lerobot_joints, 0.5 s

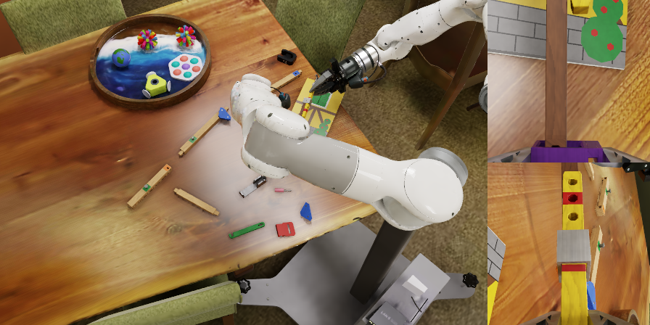R joints 2 -38 -57 -78 -22 -37 -44, 459 -112 102, 30 91 -31, 29 22 93, 12. L joints -19 -60 50 -86 -91 29 -41, 396 48 86, -16 -47 -86, -87 -34 35, 30. Camera -33 693 1204, 36 -36 -86, -71 -70 0
{"right_j1.pos": 2.0, "right_j2.pos": -38.2, "right_j3.pos": -57.4, "right_j4.pos": -78.4, "right_j5.pos": -22.0, "right_j6.pos": -37.1, "right_j7.pos": -44.3, "right_grip.pos": 15, "left_j1.pos": -19.4, "left_j2.pos": -59.6, "left_j3.pos": 49.6, "left_j4.pos": -86.2, "left_j5.pos": -91.0, "left_j6.pos": 28.8, "left_j7.pos": -41.0, "left_grip.pos": 37}

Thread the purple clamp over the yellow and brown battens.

{"right_j1.pos": 2.0, "right_j2.pos": -38.2, "right_j3.pos": -57.4, "right_j4.pos": -78.4, "right_j5.pos": -22.0, "right_j6.pos": -37.1, "right_j7.pos": -44.3, "right_grip.pos": 0, "left_j1.pos": -19.2, "left_j2.pos": -60.1, "left_j3.pos": 49.3, "left_j4.pos": -85.8, "left_j5.pos": -91.5, "left_j6.pos": 29.2, "left_j7.pos": -40.9, "left_grip.pos": 0}
